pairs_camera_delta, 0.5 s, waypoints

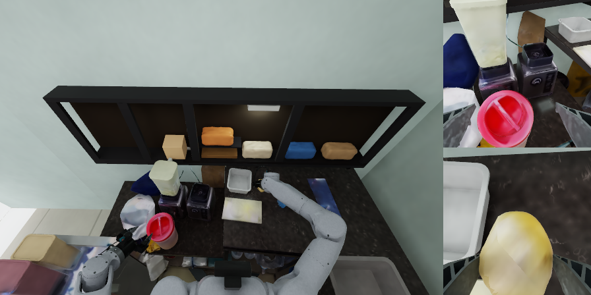R 258 247 1166, 3 28 96, 100 6 -4, 63. L -379 414 885, 28 -18 94, 93 28 -22, 83. Camera 2000, 0 -68 -73

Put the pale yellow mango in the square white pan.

R: position x=-126 y=-38 z=+53 rotation rx=+1.5 ry=+2.6 rz=+2.2 grip=-11
